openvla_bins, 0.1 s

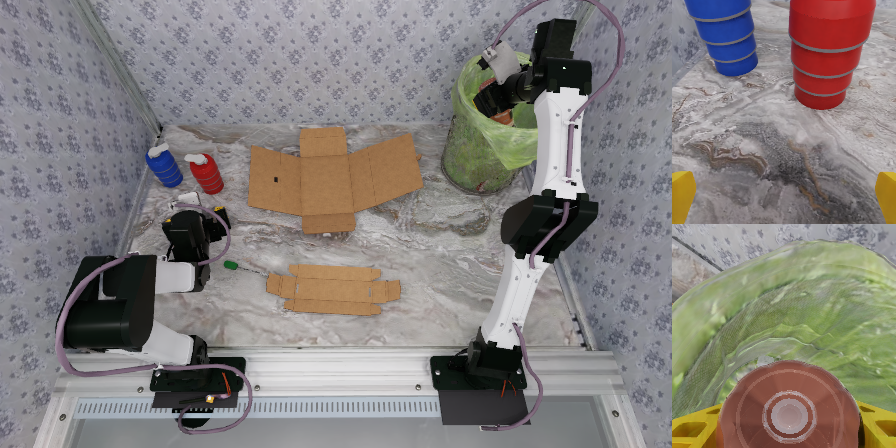R 357 -300 820, -12 -26 96, 82 -57 -5, 52. L -355 -21 921, -29 -53 80, 95 -25 18, 93. Camera 853, -1 -50 -87

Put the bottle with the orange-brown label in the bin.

131 131 140 123 127 137 77 128 128 128 128 128 128 255
